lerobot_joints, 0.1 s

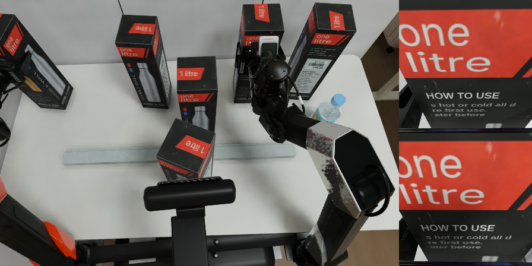R joints 28 105 -65 -41 -29 -1, 483 -182 242, 100 -3 -7, -3 -100 1, 90. L joints 24 107 -64 -44 -34 -1, 485 458 241, 99 -14 -7, -14 -99 1, 90. Camera -2 -32 790, 41 1 -91, -2 -100 -2
{"right_j1.pos": 28.5, "right_j2.pos": 105.1, "right_j3.pos": -65.4, "right_j4.pos": -40.8, "right_j5.pos": -29.0, "right_j6.pos": -0.9, "right_grip.pos": 95, "left_j1.pos": 23.9, "left_j2.pos": 106.5, "left_j3.pos": -64.1, "left_j4.pos": -43.6, "left_j5.pos": -34.0, "left_j6.pos": -1.2, "left_grip.pos": 95}

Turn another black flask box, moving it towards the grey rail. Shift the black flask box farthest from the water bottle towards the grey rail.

{"right_j1.pos": 28.5, "right_j2.pos": 105.1, "right_j3.pos": -65.4, "right_j4.pos": -40.8, "right_j5.pos": -29.0, "right_j6.pos": -0.9, "right_grip.pos": 78, "left_j1.pos": 23.9, "left_j2.pos": 106.5, "left_j3.pos": -64.2, "left_j4.pos": -44.0, "left_j5.pos": -34.0, "left_j6.pos": -1.4, "left_grip.pos": 78}
